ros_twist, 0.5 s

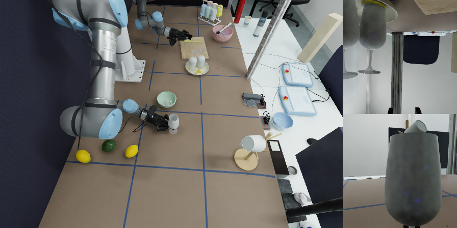R 403 -554 43, 93 -35 -12, -35 -94 0, 10. L 496 209 201, 94 -35 2, 35 94 -2, 32. Camera 418 -1122 1004, -3 57 -82, 100 6 1

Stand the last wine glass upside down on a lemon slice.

right_twist: {linear: {x: 0.068, y: 0.114, z: 0.060}, angular: {x: -0.45, y: -0.27, z: 0.78}}
right_gripper: {position: 0.000}
left_twist: {linear: {x: 0.000, y: 0.000, z: 0.000}, angular: {x: 0.00, y: 0.00, z: 0.00}}
left_gripper: {position: 0.031}
